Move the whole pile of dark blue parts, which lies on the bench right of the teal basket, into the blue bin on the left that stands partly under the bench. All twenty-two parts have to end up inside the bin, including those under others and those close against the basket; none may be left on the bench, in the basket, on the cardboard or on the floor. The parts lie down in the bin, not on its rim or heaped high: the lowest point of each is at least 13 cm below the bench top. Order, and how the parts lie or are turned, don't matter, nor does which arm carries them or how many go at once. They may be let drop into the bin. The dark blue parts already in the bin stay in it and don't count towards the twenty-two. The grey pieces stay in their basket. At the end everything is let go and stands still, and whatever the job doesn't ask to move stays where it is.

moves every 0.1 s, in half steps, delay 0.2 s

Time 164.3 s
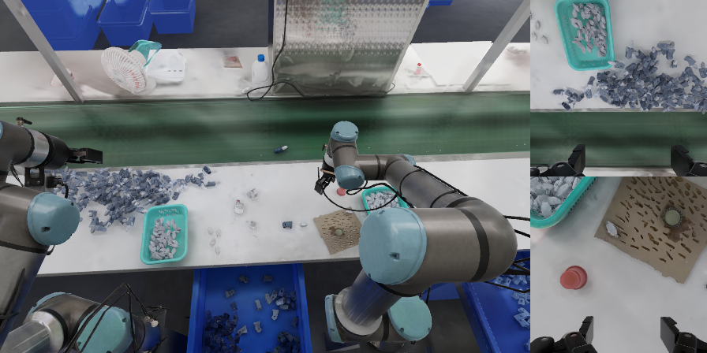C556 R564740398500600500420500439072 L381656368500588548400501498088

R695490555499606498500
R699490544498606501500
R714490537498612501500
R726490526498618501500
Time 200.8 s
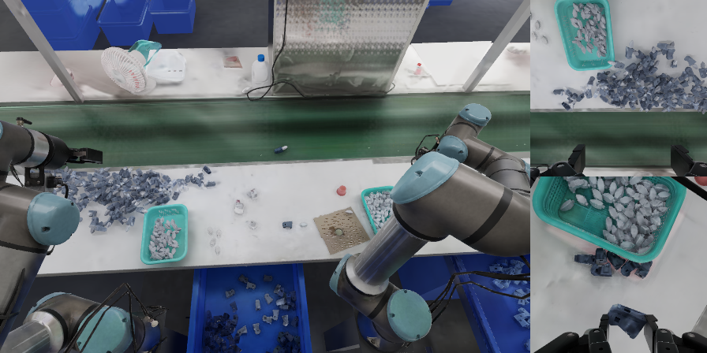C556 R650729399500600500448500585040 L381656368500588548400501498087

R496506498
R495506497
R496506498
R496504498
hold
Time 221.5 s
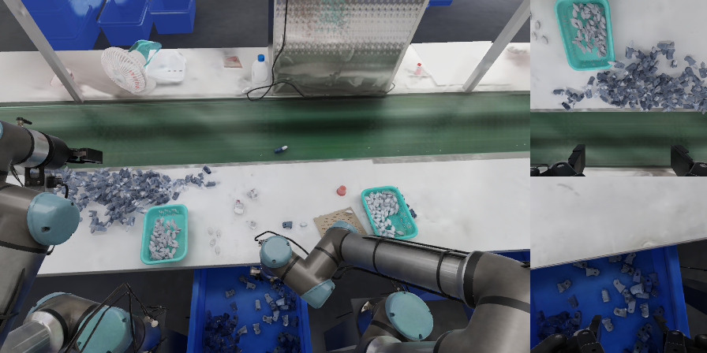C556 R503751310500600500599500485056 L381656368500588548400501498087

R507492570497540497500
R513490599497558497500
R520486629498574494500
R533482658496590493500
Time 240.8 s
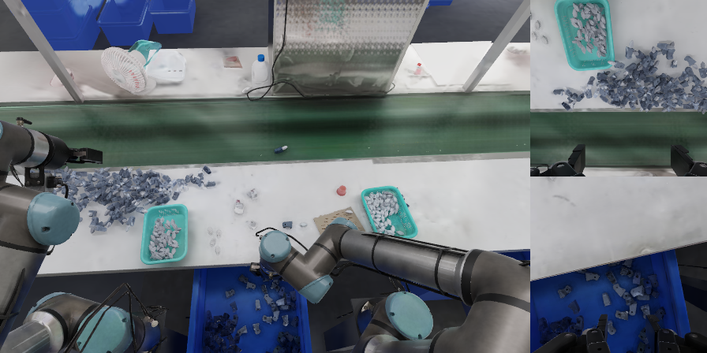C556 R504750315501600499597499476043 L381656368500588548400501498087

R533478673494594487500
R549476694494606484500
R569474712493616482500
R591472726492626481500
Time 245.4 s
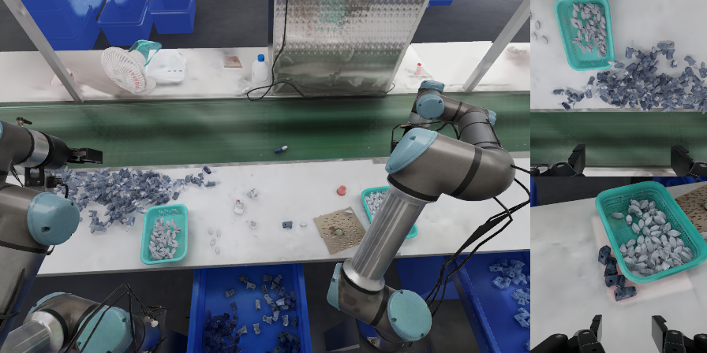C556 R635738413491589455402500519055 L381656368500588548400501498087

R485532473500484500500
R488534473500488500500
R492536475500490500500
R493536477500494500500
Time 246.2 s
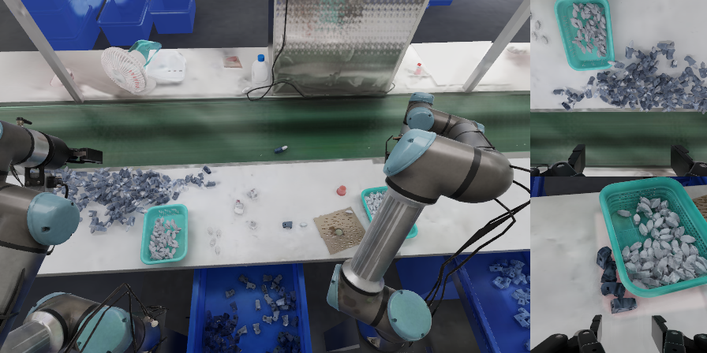C556 R633747407495589454401499510055 L381656368500588548400501498087

R499540477
R499540477
R498542476
R498542476
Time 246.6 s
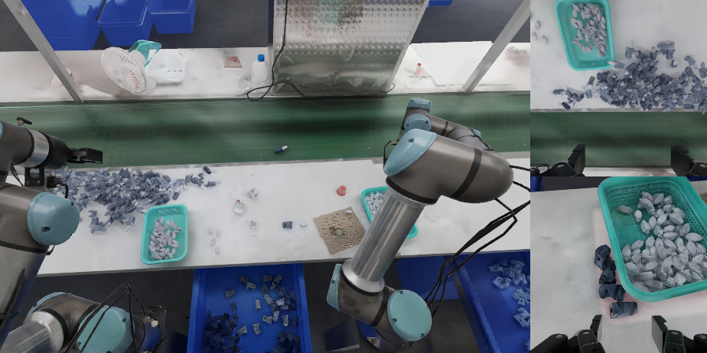C556 R632751405495589455401499510055 L381656368500588548400501498087

R498542476
R499536480
R499530483
R500520487499500498460
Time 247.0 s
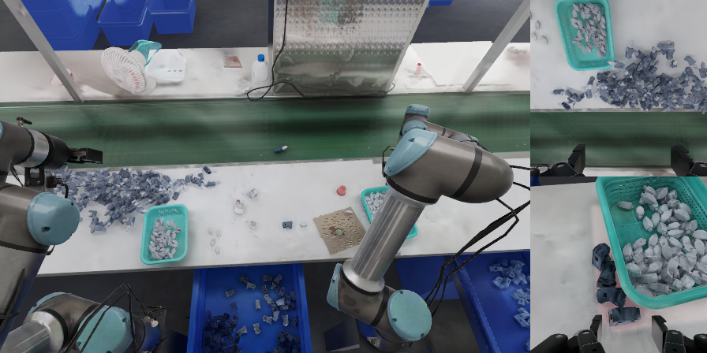C556 R632756402495589455401499510055 L381656368500588548400501498087

R499514493499500498460
R500508494499500498460
R500504497
R499502498500500500461
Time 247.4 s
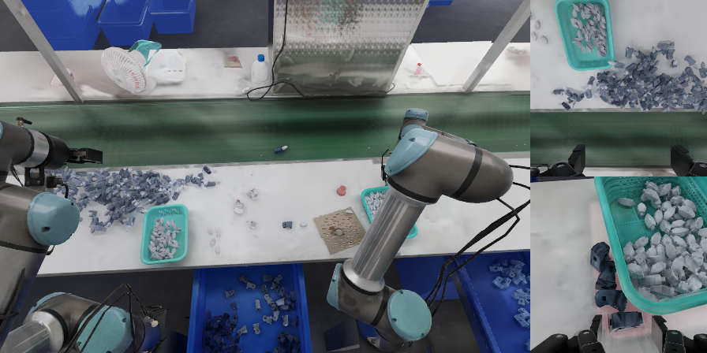C556 R632758401495589455401500510040 L381656368500588548400501498087

R499502498500500500464
R499502498500500500464
R499502498500500500464
hold
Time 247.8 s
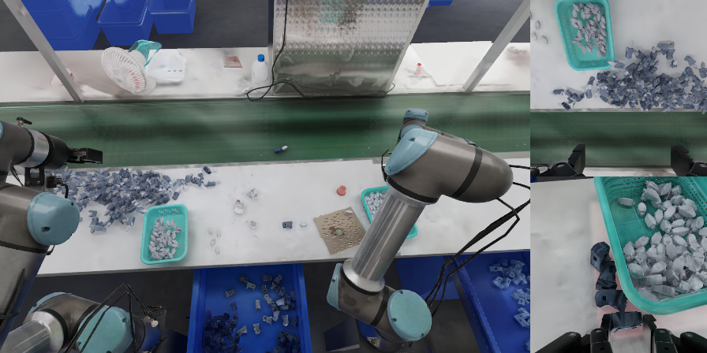C556 R632758401495589455401500510037 L381656368500588548400501498087

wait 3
R501460520
R504418541
R504372551
R505338556
R502364543
R500372528
R500382516
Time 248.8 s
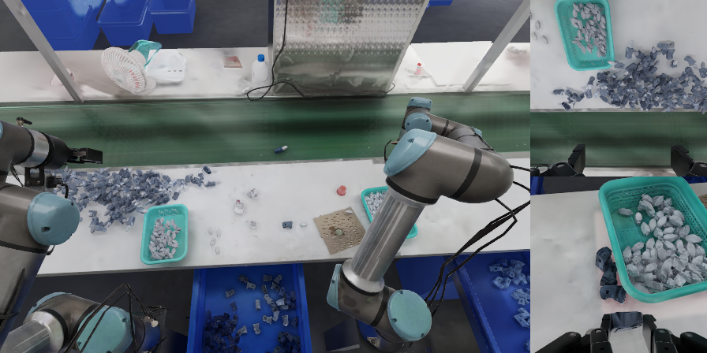C556 R633744407495589454401500510037 L381656368500588548400501498087

R499410508
R498436504
R498460501
R498478501
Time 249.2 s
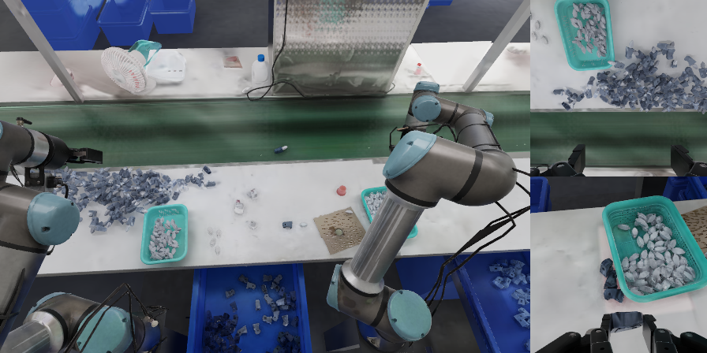C556 R633732409495589454401500510037 L381656368500588548400501498087

R498486501
R498490501
R498494501
R498496501
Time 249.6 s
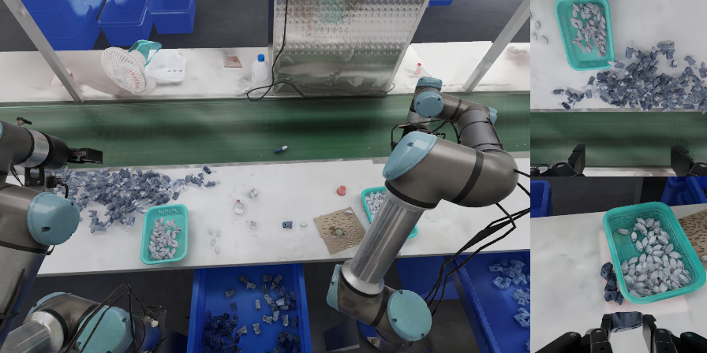C556 R633730409495589454401500510037 L381656368500588548400501498087

hold
hold
hold
hold
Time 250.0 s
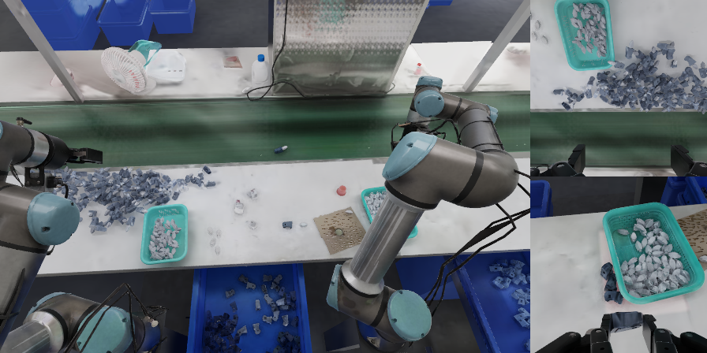C556 R633729409495589455401500510037 L381656368500588548400501498087

hold
R490504501500498500490
R460506505503490500490
R413512508506480500490
R353516509510468502490
R294522504514456504490
R237528489517444504490
R281524486514454504490
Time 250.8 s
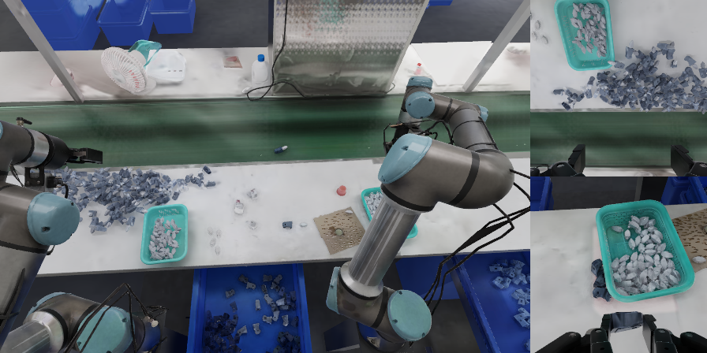C556 R621731410499590457400500501037 L381656368500588548400501498087

R249528463517444504490
R222532434519436507490
R273528438515448506490
R239532404518438509490
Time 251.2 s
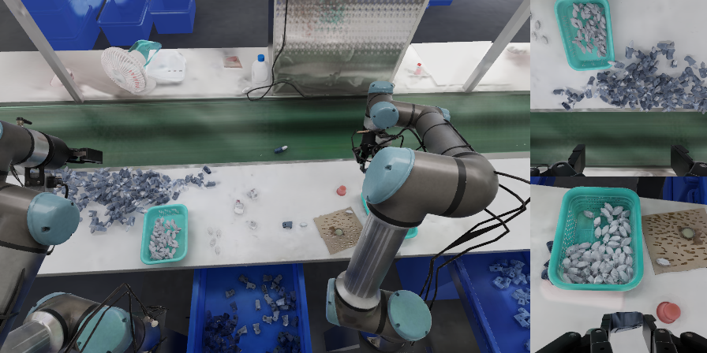C556 R591734408506593464402498479037 L381656368500588548400501498087

R308526421514454507490
R273532383516442510490
R250538340519430513490
R295532359515442511490
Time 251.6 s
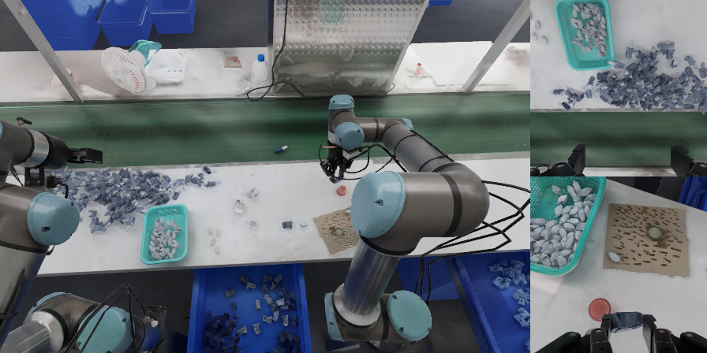C556 R563737398511596472410498457037 L381656368500588548400501498087

R280536317516430513490
R343528357511448509490
R333532317513438512490
R332538278516430516490
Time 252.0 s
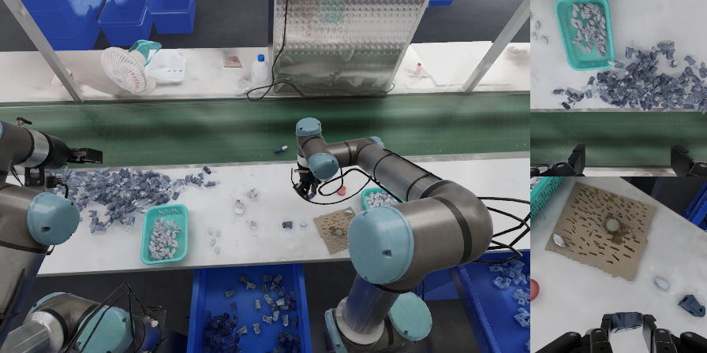C556 R536741380512598482425498434037 L381656368500588548400501498087

R367532314512444514490
R372536283513436515490
R389536266511434517490
R420530311509448514490
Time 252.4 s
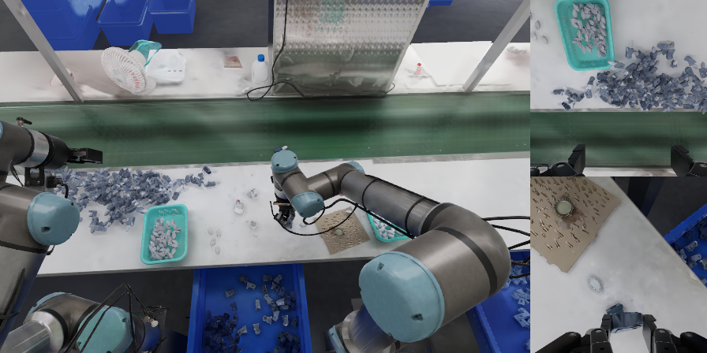C556 R517745357510599491444498417037 L381656368500588548400501498087

R432530301509446514490
R450530304507448515490
R461530308506448513490
R475526328505454512490
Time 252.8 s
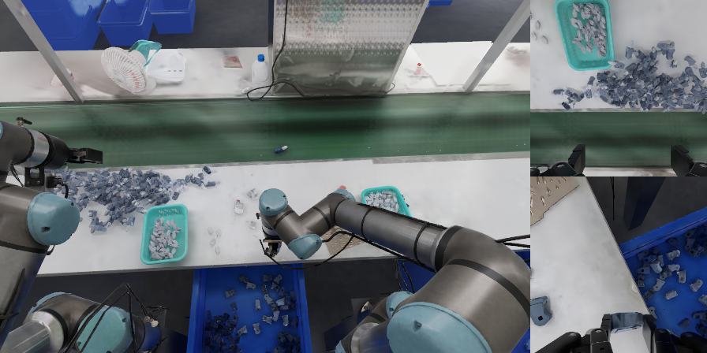C556 R507749333505600497465499406037 L381656368500588548400501498087

R484520367505464509490
R493514411502476506490
R499508449501486504490
R501506473501492502490
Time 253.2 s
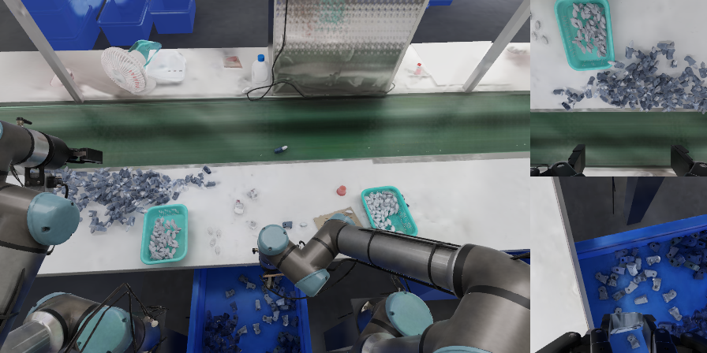C556 R503751314501600500482500402037 L381656368500588548400501498087

R501504486
R502502493
R502502496
hold
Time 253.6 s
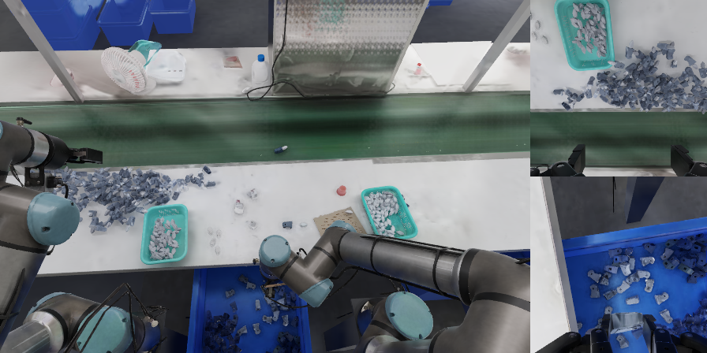C556 R503752311500600500485500401037 L381656368500588548400501498087

hold
hold
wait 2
R498494501500500500517
R498490501500500500517
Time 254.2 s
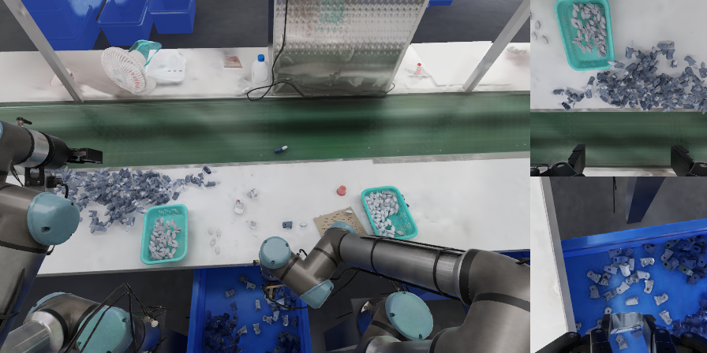C556 R504752310500600500486500401037 L381656368500588548400501498087

R498490501500500500517
R498490501500500500517
R498494501500500500513
R498496501
